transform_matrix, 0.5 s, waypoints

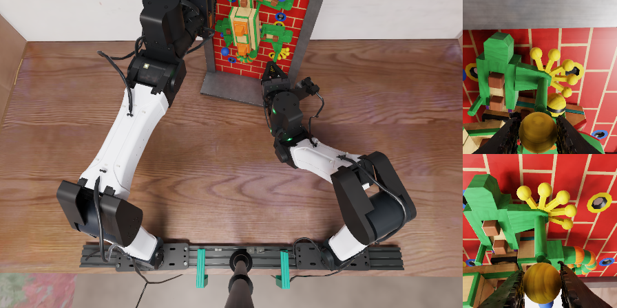R 477 -82 221, 99 9 -6, -5 -8 -100, 23. L 520 64 442, 92 -40 -3, 2 -4 100, 23. Camera 0 21 873, 34 1 -94, 0 -100 -1
right matrix: 0.095 -0.052 0.994 0.477 -0.993 -0.082 0.090 -0.082 0.077 -0.995 -0.059 0.221; gripper: 0.023
left matrix: 0.399 0.017 0.917 0.520 0.916 -0.044 -0.398 0.064 0.034 0.999 -0.033 0.442; gripper: 0.023

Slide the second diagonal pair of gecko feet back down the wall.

right matrix: 0.097 -0.088 0.991 0.485 -0.992 -0.094 0.089 -0.081 0.085 -0.992 -0.096 0.165; gripper: 0.012
left matrix: 0.410 0.036 0.912 0.521 0.912 -0.053 -0.408 0.059 0.033 0.998 -0.055 0.387; gripper: 0.012
